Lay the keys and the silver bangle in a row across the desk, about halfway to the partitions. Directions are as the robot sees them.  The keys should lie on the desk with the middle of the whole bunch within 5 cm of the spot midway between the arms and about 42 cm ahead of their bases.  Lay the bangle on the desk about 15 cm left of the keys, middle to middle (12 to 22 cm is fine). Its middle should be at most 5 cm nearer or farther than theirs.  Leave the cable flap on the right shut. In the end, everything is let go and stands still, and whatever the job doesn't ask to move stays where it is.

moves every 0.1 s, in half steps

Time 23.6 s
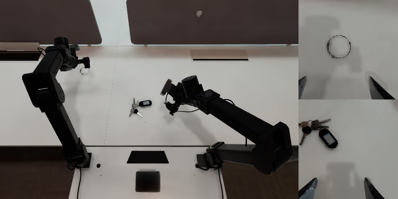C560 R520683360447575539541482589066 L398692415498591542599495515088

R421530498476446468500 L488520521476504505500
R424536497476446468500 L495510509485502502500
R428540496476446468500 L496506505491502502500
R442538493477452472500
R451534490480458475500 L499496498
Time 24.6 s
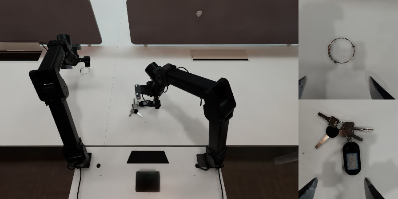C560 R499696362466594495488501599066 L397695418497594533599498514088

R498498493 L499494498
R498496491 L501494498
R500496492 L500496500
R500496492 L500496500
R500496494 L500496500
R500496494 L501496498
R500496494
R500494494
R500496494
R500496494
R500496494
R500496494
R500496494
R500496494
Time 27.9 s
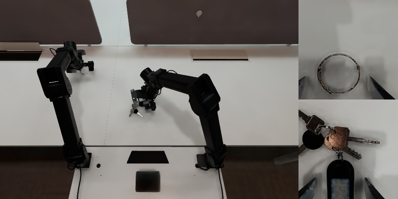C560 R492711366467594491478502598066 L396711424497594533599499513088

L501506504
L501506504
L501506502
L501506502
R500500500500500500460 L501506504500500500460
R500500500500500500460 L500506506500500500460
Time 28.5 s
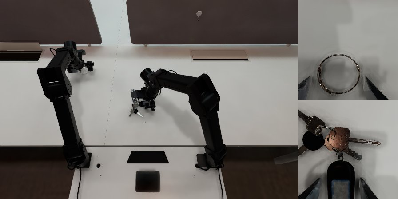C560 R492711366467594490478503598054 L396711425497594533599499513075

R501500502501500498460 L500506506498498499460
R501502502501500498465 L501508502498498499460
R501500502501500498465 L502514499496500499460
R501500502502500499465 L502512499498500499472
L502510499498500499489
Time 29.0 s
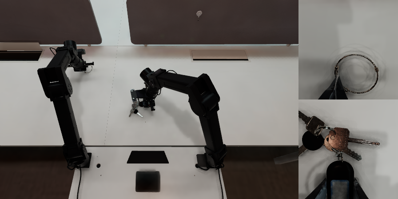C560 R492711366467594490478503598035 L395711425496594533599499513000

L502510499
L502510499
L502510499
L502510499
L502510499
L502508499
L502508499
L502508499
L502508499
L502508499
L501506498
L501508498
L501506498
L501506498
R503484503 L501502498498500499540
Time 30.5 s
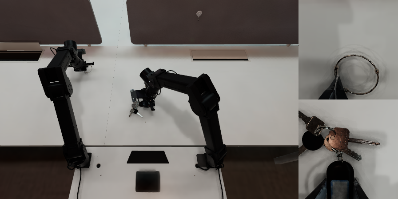C560 R492711366467594491478502598035 L395711426496594534599500513005

R504468507 L500496500498500499540
R513442533498504499490 L500492500499500498540
R515420554496508505490 L494490498500498500540
R526434584496512505490 L495478494500498500540
R535464594493512504490 L498468493502498501530
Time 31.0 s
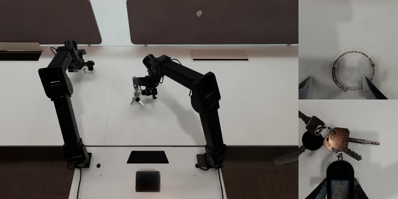C560 R497699381469595496485499599035 L396711425497595532599499513079

R537502594491512504490 L511454491501498502513
R534522593492510506490 L521444493
R520540568494506507490 L527454500
R509546542493502508490 L524468505
R495534517495500509490 L511478505
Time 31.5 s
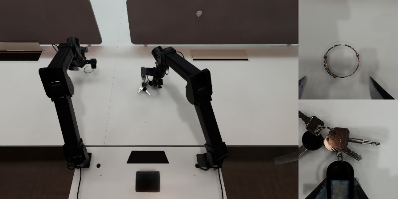C560 R505707399471595497493502600035 L401705424497595531599499513087

R489524509497498510490 L507480506
R486512504497498510490 L501482504
R488510499497498510490 L499482504
R490504497498500508490 L497484503
R492502498496500505490 L495484503
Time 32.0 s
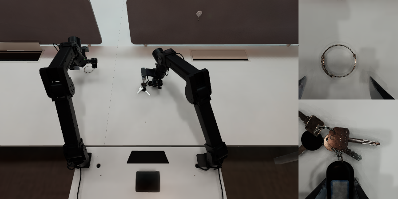C560 R505711400468595496493502600036 L403705424496595531599500513087

R495500496 L495484503
R495500496 L497484503
R495500496 L495484503
R495500496 L495484503
R495500496 L497484503
R495500496 L497484503
R495500496 L495484503
R495500496 L495484503
R495500496 L497484503
R495500496 L497484503
R495500496 L497484503
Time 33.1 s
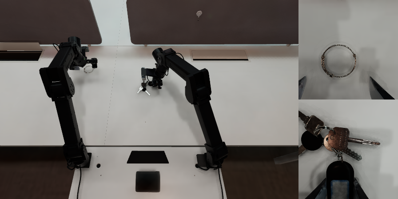C560 R505711400468595496493502600036 L403705424496595531599500513087

R495498496499498504540 L496496507
R495498496499498504540 L495506509
R497496497499498504540 L496522515
R499494498499500502528 L495538517
R505480497499500502513 L496534513
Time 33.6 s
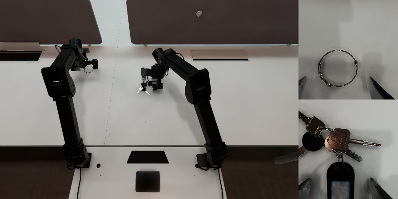C560 R504711400467594495493502600084 L402710426496595531599500513087

R511464497499500502506 L496522513
R533434487 L497510512
R549408481 L497508510
R571406464 L498506506
R582420447 L499506502
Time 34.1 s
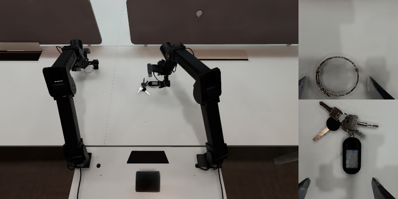C560 R515697395467594495494503600087 L402711428495594533599500514087

R575440441 L500506500
R566452446 L500506500
R547468461 L498506499
R531478473 L498506499
R516486482 L498506499
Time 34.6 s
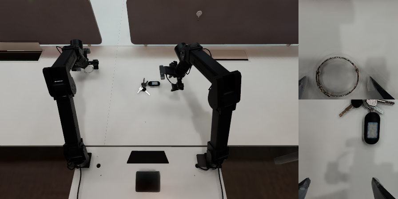C560 R528690385467594495494503600087 L402711428495594533599500514087

R510488488 L500506500
R504488495 L500506500
R499490498 L498506499
R498490499 L498506499
R498492499 L500506500
R498492499 L498506499
R498490499 L498506499
R498490499 L498506499
R498492499 L498506499
R498492499 L500506500
R498490499 L499506498
R498490499 L499506498
R498492499 L499506498
R498492499 L501506498
R498490499 L499506496498500501495
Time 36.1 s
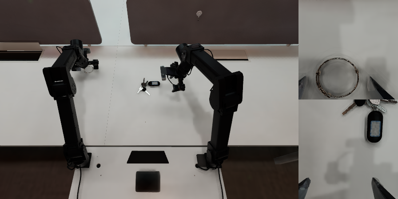C560 R529690384467594494493503600087 L402711428495594533599500514087

R498490499 L499506496498500501495
R498490499 L499506496498500501490
R498490499 L500506494498500501490
R498492499 L500506494498500501490
R498494499 L500506492498500501490
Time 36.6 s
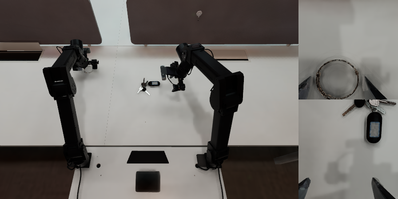C560 R529689384466594495493503600087 L402711429495594535599500514071

R498496499 L500506492496500501490
L501506490496500501490
L501506490496500501490
L501506490496500501490
L501506490496500501490
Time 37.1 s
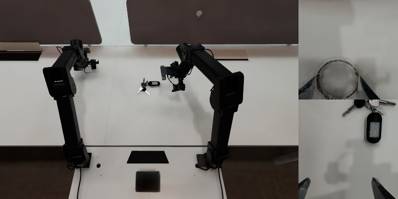C560 R529689384466594495493503600087 L402711429495594535599500514059

L501506490496500501495
L499506489496500501495
L501506490494500500495
L501506490494500500505
L504490487
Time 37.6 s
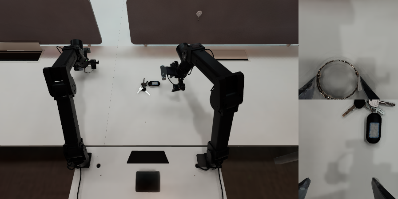C560 R529688384466594495493503600087 L402711429495594535599500514059

L511472484
L543450467496504499500
L573430457500506500500
L599426454506508502500
L606442450506508502500
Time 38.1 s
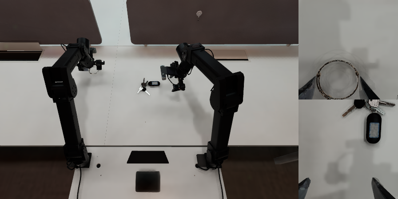C560 R529688384466594495493503600087 L416703419497595531600501509059

L607462446504508501500
L607470446504508499500
L609480446506508500500
L609488446506508500500
L607500448506508502500
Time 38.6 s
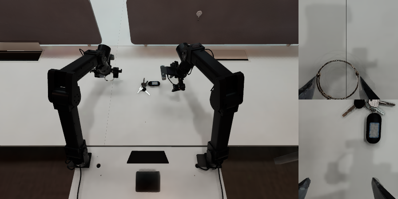C560 R529688384466594495493502600087 L443701404499595531600501500059

L604510449506508500500
L584520460506504500500
L567526471506500500500
L537522488506496500500
L520522497506496500500
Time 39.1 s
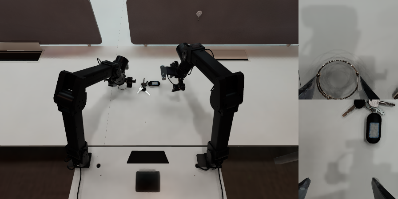C560 R529688384466594495493502600087 L460708395501595532600501496059

L505516504
L501510504
L501500504
L501496504
L501494504
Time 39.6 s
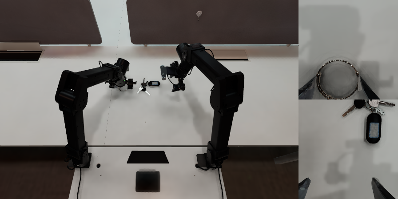C560 R529688384466594495493502600087 L460711395500595532600501497059

L499494504
L499492504
L499492504
L499492504
L499492504
L499492504
L499492504
L501494504
L501494502
L501494502
L501492502500500500529
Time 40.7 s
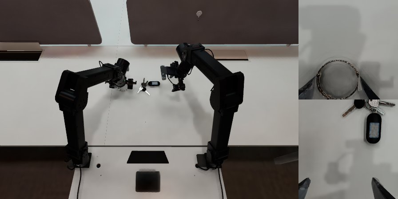C560 R529688384466594495493502600087 L460711395500595533600501497064

L501492502500500500529
L501492502500500500519
L500494500
L499480496
L499470489
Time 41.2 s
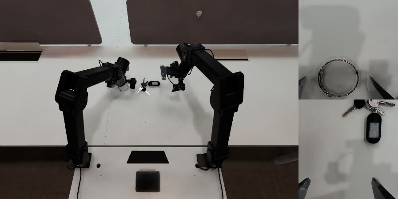C560 R529688384466594495493502600087 L460710395500595532600501497087

L498440479
L496420470
L491420466
L487432467
L485456473
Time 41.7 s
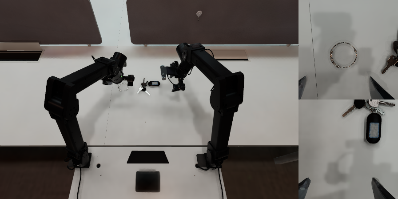C560 R529688384466594495493502600087 L459695389500594533600501497087

L487468480
L489482487
L491488489
L493494494
L495496496
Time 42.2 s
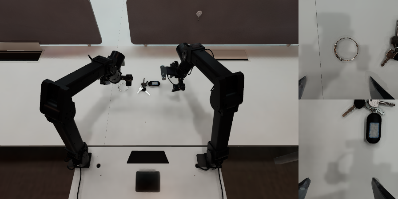C560 R529688384466594495493502600087 L457691386500594533600501497087

L497498497
L497498497
L499498498
L498496499
L498496499
L498496499
L498496499
L498496499
L498496499
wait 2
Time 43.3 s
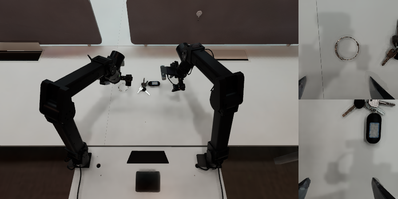C560 R529688384466594495493502600087 L457691386500595533600501497087

hold
hold
hold
hold
hold
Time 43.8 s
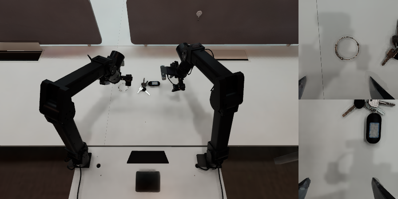C560 R529688384466594495493502600087 L457690386500595533600501497087

hold
hold
hold
hold
hold
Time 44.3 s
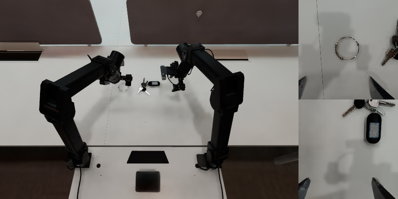C560 R529688384466594495493502600087 L457690386500594533600501497087

done
